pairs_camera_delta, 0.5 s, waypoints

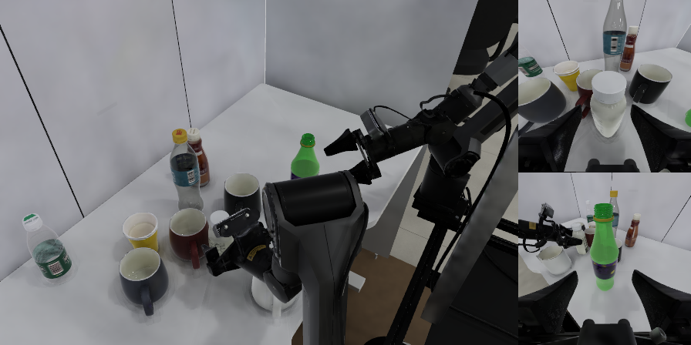R 167 -19 902, -91 36 20, -10 -66 74, 90. L -70 137 834, -54 -13 83, 79 -40 46, 80. Camera 754, 0 -74 -67

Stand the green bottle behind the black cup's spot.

R: position x=-44 y=+21 z=+11 rotation rx=-0.3 ry=+0.0 rz=+0.3 grip=+1 | L: position x=+19 y=-16 z=-47 rotation rx=+2.8 ry=-1.4 rz=+1.5 grip=+2
